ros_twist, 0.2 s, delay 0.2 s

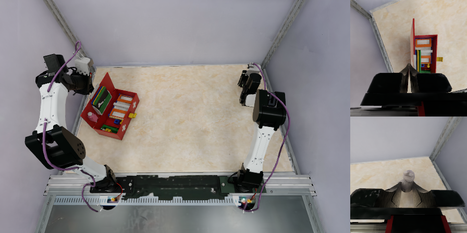R 606 -413 59, 97 -17 -17, -17 -98 0, 27. L 403 395 219, 66 -16 -74, -29 -96 -4, 0. Camera -107 -19 862, 48 3 -88, 0 -100 -3

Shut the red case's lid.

right_twist: {linear: {x: 0.000, y: 0.000, z: 0.000}, angular: {x: 0.00, y: 0.00, z: 0.00}}
right_gripper: {position: 0.000}
left_twist: {linear: {x: -0.031, y: -0.140, z: -0.096}, angular: {x: 0.06, y: 0.20, z: 0.02}}
left_gripper: {position: 0.000}
